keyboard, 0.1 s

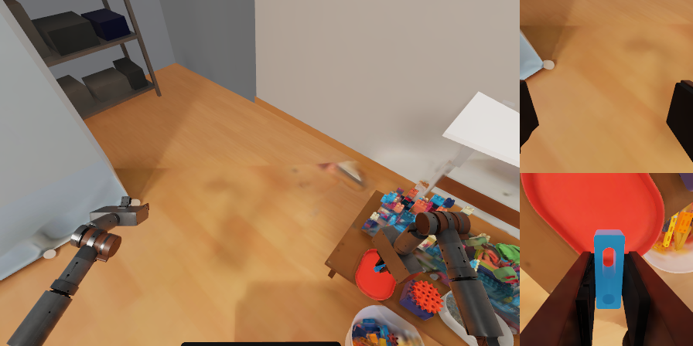R 401 821 305, 0 100 0, 25 0 -97, 14. L -461 766 504, -2 67 74, 100 1 1, 72. Base. Camera 1254, 0 75 66, 100 0 0

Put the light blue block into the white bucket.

R> d1 f12 s9 x14 B 0 0 0.1
